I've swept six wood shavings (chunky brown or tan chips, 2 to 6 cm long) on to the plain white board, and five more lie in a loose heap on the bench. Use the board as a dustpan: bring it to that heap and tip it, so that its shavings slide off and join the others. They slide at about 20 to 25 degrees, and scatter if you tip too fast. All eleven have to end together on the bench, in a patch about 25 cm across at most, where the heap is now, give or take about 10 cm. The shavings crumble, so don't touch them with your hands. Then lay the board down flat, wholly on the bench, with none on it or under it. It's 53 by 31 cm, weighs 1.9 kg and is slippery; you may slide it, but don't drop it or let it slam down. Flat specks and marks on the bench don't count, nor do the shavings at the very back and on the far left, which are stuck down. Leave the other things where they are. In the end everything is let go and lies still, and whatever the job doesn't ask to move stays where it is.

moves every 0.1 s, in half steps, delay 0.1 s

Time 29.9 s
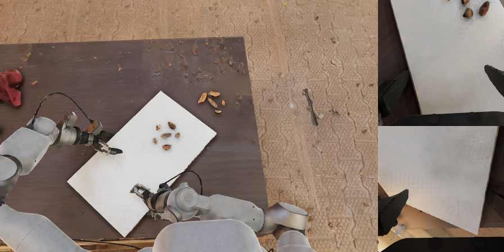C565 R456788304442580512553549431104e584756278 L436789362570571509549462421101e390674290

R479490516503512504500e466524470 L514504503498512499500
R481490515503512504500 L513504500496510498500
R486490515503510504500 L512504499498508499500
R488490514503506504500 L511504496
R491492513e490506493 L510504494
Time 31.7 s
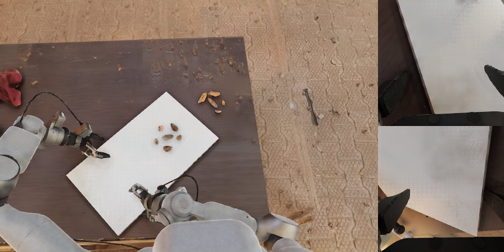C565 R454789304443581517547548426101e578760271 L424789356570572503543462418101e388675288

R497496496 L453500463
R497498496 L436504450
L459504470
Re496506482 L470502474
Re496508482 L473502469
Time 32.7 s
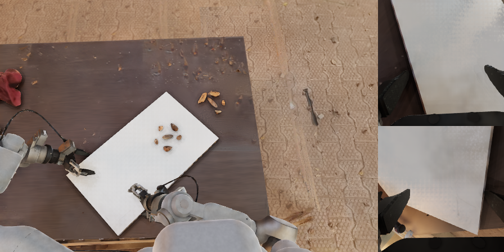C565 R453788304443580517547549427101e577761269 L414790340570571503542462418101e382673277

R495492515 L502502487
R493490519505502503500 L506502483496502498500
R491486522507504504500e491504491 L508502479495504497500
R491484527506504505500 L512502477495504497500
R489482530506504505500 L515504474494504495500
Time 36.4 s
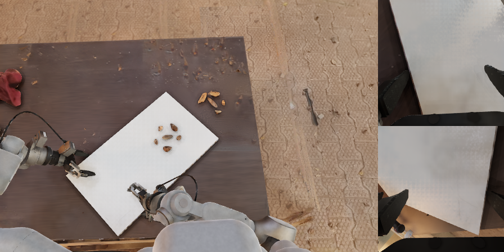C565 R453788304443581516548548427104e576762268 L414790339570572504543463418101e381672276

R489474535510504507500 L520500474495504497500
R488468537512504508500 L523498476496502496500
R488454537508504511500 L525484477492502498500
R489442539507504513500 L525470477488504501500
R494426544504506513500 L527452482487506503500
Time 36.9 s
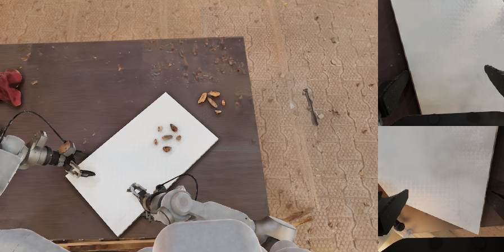C565 R453787304442580515548548427104e576762269 L414788339568573503545462419101e381670275

R497418546501506516500 L530442484487506504500
R500412549500508518500 L532434489484506505500
R502410550500508518500 L534432490483506507500
R504412554501508516500e507484535 L535434493483506507500
R506416555501508516500e513480540 L537436494484504505500
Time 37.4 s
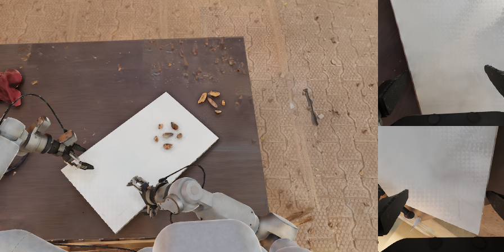C565 R454772306435576507543545422104e577760272 L415773340559581494550458424101e383659274

R506424555504506515500 L538444495485504504500
R506430555504508513500 L537448494486504502500
R507440553503508513500 L536458491488506501500
R507446553504508511500e521478533 L536464491488506501500
R506454550506508510500e526474538 L535472488489504499500
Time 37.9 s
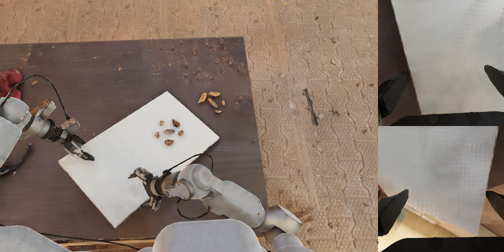C565 R457762308430571502541542419104e579757277 L418763343552585487553456427101e387651276

R503458548509508509500 L530476488490502497500
R500462545507510508500 L529478487491502496500
R501462547506510510500 L530476488491504496500e521478517
R501460547506508510500e510488516 L532476489491504496500e524476519
R503462548506508510500e511486519 L532476489490502497500
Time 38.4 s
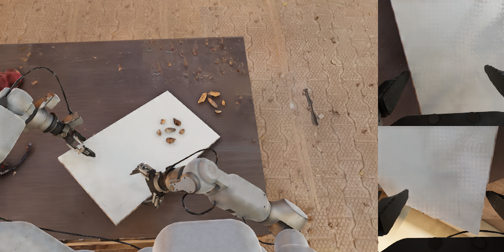C565 R459758310428570501540542418104e582755281 L419759344549586484554456428101e390647279

R502462550507510508500 L531476491491502496500
R502462550507510508500 L530476493491502496500
R502462550507510508500 L533474492491502496500
R504462551505510507500 L535476493491502496500e529476519
R506462550504508509500 L535476493491502496500e531474522
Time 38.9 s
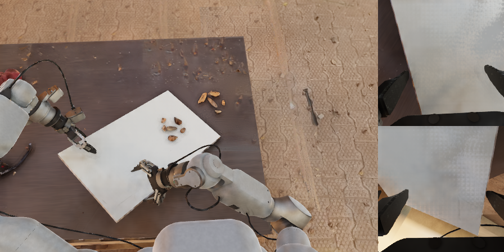C565 R460754311427568499539540417104e584753283 L420755346545587481556455430101e394643282

R506462550506510510500 L532476494490502497500
R504464549507510508500 L531478491491500496500
R504466549505510507500 L533478492491500496500
R503472548505510507500 L530482490494502495500e521488513
R499478547508510506500 L528490489495502493500e515490510
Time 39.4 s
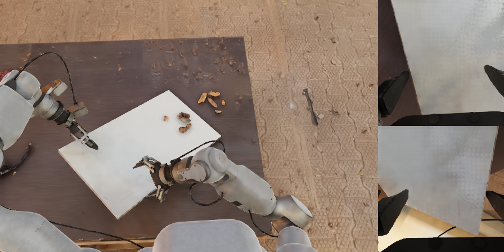C565 R461750312425566497538539416104e585752284 L422751347543588478558455432101e399639286

R498482544509510504500 L525494486495500493500
R499482542509510504500 L525494486495500493500
R499482542509510504500 L525494486495502493500
R498482544509510504500 L527494487495502493500
R498482544509510504500 L527494487496502491500
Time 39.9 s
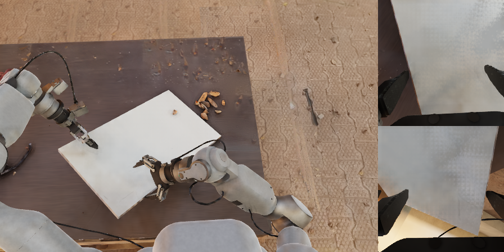C565 R462749313425566497538539416104e585752284 L422750348542588478558455432101e401638287

R498482544509510504500 L527494487496502491500
R499482542509510504500 L525494486496502491500
R499482542509510504500 L525494486495502493500
R499482542509510504500 L525494486495500493500
R499482542509510504500 L525494486495500493500
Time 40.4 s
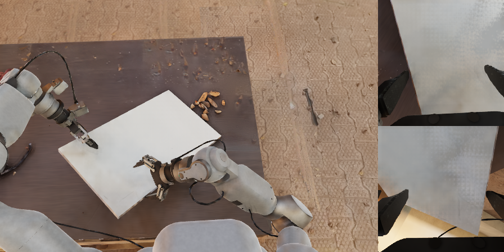C565 R462749313425566497538539416104e585752284 L422750348542588478558455432101e401638287

R498482544509510504500 L525494486496502491500
R498484544509510504500 L527494487496502491500
R499484542509510504500 L525494486496502491500
R497482541509510504500 L525494486495502493500
R496488538509510504500 L524500483496502491500
R496494536510510503500 L523504480496502489500
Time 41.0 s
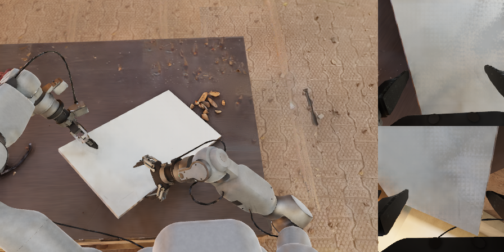C565 R462749313425566497537539416104e585753284 L422750348542588478557455431101e400639286

R489510530513510500500 L517522475501502485500
R484522528517510497500 L514536471504502482500
R482538522519508494500 L510554467508500479500
R479544523521508495500 L510562467509500478500
R485522526514508498500 L515538470503500481500e478528491
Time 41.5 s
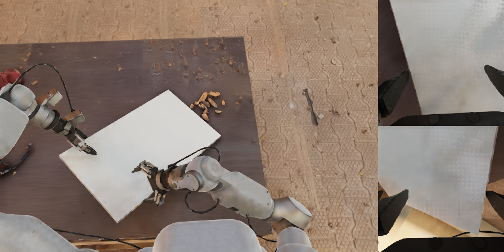C565 R459760310429571503540543419104e585753282 L419761345550585486553457427101e394644283

R485522526515508496500 L517540470504502484500
R481532529521508495500 L514554471508504479500
R483524525517506497500 L515546470504502482500
R482522527516506499500 L514546471504500482500
R479528532521508497500 L514554476510502480500
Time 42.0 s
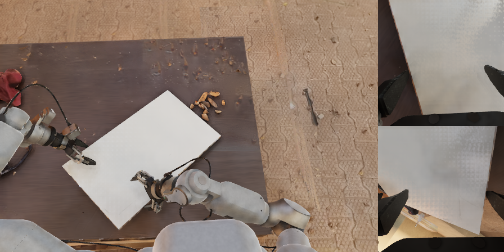C565 R458770308434575507543545422104e585754281 L418772342558581493549458423101e389652281

R480536526520506496500 L513562469506502479500
R481528529519506498500e479518474 L514556471504504482500
R481514533518506500500e476520472 L516542477504504484500
R481506533515506501500 L519536476503502486500
R486498533514504503500 L519526476501504489500
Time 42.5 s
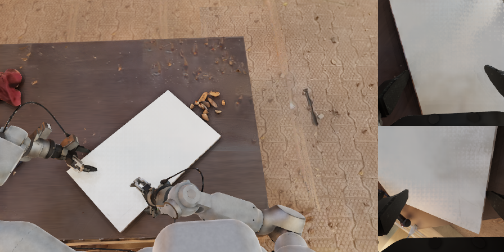C565 R456783307440579514546548425104e582757277 L416785341566575501545462419101e385664280

R485490535513504504500 L519520476498504490500
R484484537515506505500e483514480 L520514479498504490500
R484482537515506505500e481516475 L520512479497504492500
R485480535511506505500 L519510476497506492500
R488480537511506505500 L521508477497506492500
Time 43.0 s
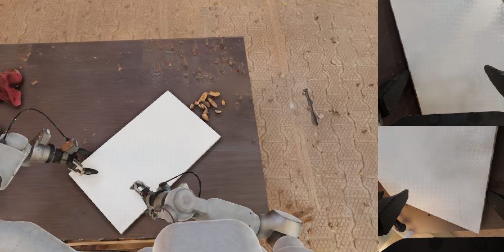C565 R455788306443580516548549427104e581759273 L416789341569573504544463418101e384668281

R492482530509504504500 L515504483496504494500
R494486521507504504500 L510504485497502496500
R487488521505504503500e484510483 L500506487
R480488521505504503500e477510484 L488506487498502499500
R483488521504502504500 L490506488
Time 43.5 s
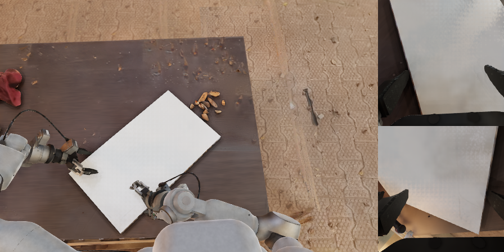C565 R454788306443580517548549427104e579760272 L415789342570572504543463418101e384670281

R482488522504502504500 L488506487
R479488523504504504500 L485506486
R477488524505504503500 L482506487
R479488523507504504500 L484506487
R481488524507504504500 L486506488
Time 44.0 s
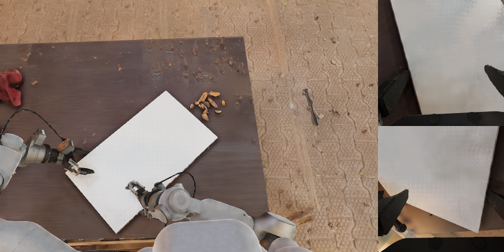C565 R451787306442580516548549427104e575761272 L412789342570571504543463417101e384671281

R481488524505504503500 L486506488
R480488521505504503500 L486506488
R487488522505502503500 L493504487
R491488522505502503500 L497506487
R494490521505504503500 L500506487
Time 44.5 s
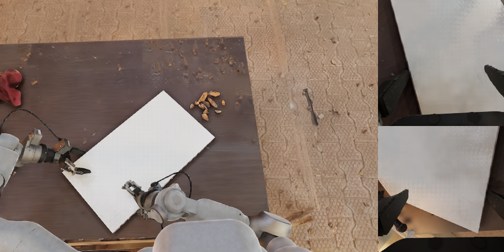C565 R448787307442580516548549427104e573761272 L409789342570572504543463418101e384672282

R496490522505504503500 L502506487
R496488522505504503500 L502504487
R496488522505504503500 L502504487
R496488522505504503500 L502506487
R496488522505504503500 L502506487
R500498509504504502500 L496504496
R504506496500504500500 L490502506499502502500
R513494487 L480492517503500504500
R522480478 L470482528504496504500
R528456480 L463460533513490506500
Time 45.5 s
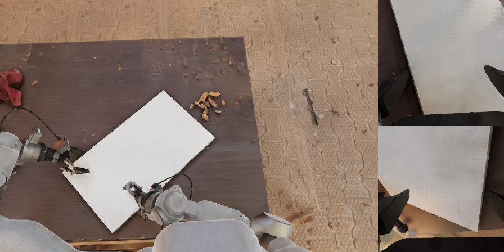C565 R450786305443580518546549426101e573761272 L408789342570572503542463417101e384672281

R529438487 L461442530518486509500
R532428507501500503500e508494511 L457436510521482508500
R536428518502500505500e513492511 L455438500521482506500
R532450521 L462456495515486505500
R523468516 L472470497512490504500
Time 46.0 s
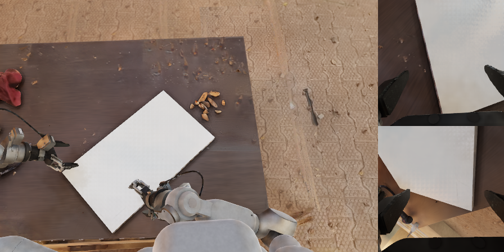C565 R458771305441579517545550426101e577759275 L397775345563575522554479419101e378663266

R513488509 L486486502508496502500
R506496505 L490496502
L492500503
L491500504
L491502504
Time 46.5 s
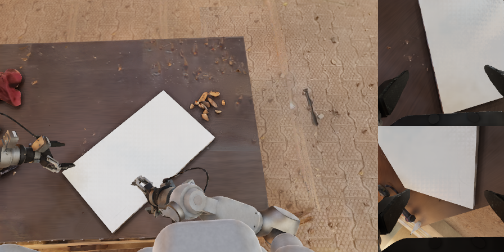C565 R459769306441579517545550426101e578758276 L397773345562574525555481419101e377662261

L491502504
L492502503
L495500502
hold
hold
hold
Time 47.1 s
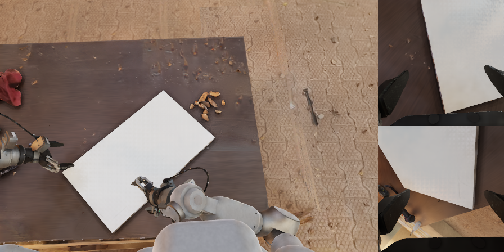C565 R460769306441579517545550426101e578758276 L396774345562574526556482419101e376662261

hold
hold
hold
hold
hold
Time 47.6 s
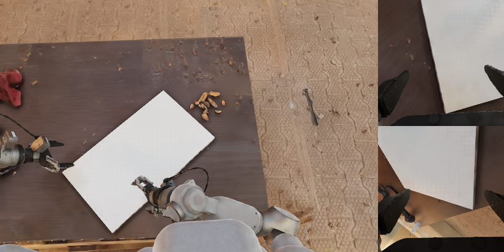C565 R460769306441579517545550426101e578758276 L396773345562574526556482419101e376662261

hold
hold
hold
hold
hold
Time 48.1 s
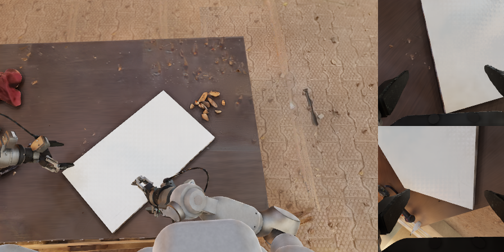C565 R460769306441579517545550426101e578758276 L396773345562574526556482419101e376662261

done
